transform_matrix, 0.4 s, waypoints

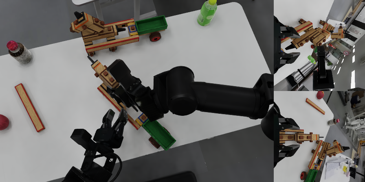R 510 47 224, 60 35 -72, 50 -86 0, 49. L 424 69 168, 83 -49 -27, -26 -77 59, 49. Camera 239 46 1045, 27 -7 -96, -25 -97 0
right matrix: 0.622 0.503 0.600 0.510 0.362 -0.865 0.348 0.047 0.694 0.001 -0.720 0.224; gripper: 0.049
left matrix: 0.495 -0.258 0.830 0.424 0.415 -0.769 -0.487 0.069 0.764 0.585 -0.273 0.168; gripper: 0.049

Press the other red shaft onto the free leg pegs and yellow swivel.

right matrix: 0.622 0.501 0.602 0.511 0.361 -0.865 0.348 0.047 0.695 0.001 -0.719 0.224; gripper: 0.050
left matrix: 0.571 -0.017 0.821 0.464 0.297 -0.928 -0.226 0.218 0.766 0.372 -0.525 0.115
